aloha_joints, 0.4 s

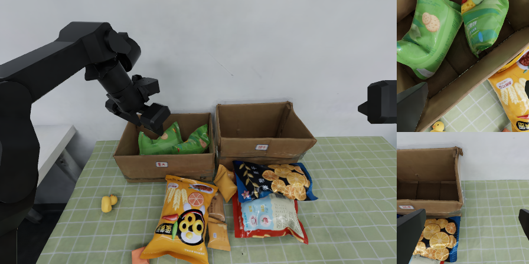R joints 0 71 73 -45 1 0, 351 -303 364, 74 -2 -67, -1 -100 1, 86. L joints -9 129 129 -81 13 25, 454 186 236, 12 -24 -96, -59 -80 12, 86. Camera 77 47 570, 73 1 -68, -1 -100 -2
[-0.163, 2.249, 2.244, -1.409, 0.219, 0.439, 1.00, -0.008, 1.234, 1.276, -0.783, 0.012, 0.000, 0.99]

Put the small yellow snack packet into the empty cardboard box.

[-0.163, 2.244, 2.247, -1.420, 0.212, 0.437, 1.00, -0.008, 1.234, 1.276, -0.783, 0.012, 0.000, 0.99]
